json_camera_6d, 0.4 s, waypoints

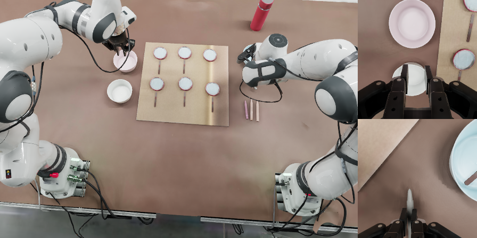R 347 -191 1300, -5 27 96, 76 -61 21, 9. L -251 -290 1157, -4 33 94, 100 6 2, 24. Camera 1206, 1 -32 -95
{"right": {"position": [0.347, -0.191, 1.300], "rotation": [-0.644, -0.744, 0.178, 0.764, -0.611, 0.208], "gripper": 0.009}, "left": {"position": [-0.251, -0.290, 1.157], "rotation": [0.050, -0.943, 0.329, 0.998, 0.061, 0.024], "gripper": 0.024}}

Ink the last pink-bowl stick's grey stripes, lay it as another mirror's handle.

{"right": {"position": [0.345, -0.192, 1.317], "rotation": [-0.646, -0.748, 0.153, 0.761, -0.615, 0.207], "gripper": 0.000}, "left": {"position": [-0.255, -0.286, 1.151], "rotation": [0.051, -0.948, 0.315, 0.999, 0.051, -0.009], "gripper": 0.024}}
